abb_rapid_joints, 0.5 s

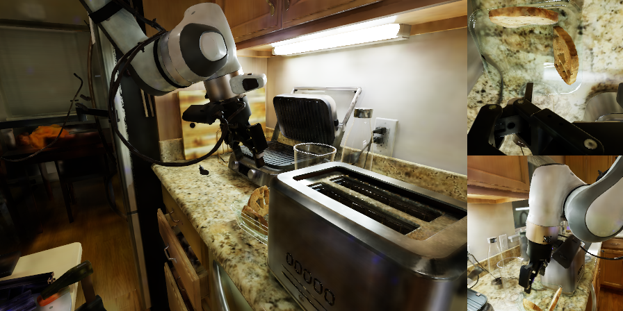R joints -4 2 18 -138 -20 155 27, 540 124 158, 28 -7 -96, -5 99 -8, 86. Camera 249 -345 351, 44 84 -30, 88 -47 -2
MoveAbsJ [-4.0,1.9,18.0,-138.2,-19.8,154.6,26.8], vmax, fine, tool0;
g_MoveTo 85.9;

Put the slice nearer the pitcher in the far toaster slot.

MoveAbsJ [-4.4,11.8,16.0,-133.6,-28.5,159.0,32.3], vmax, fine, tool0;
g_MoveTo 66.5;
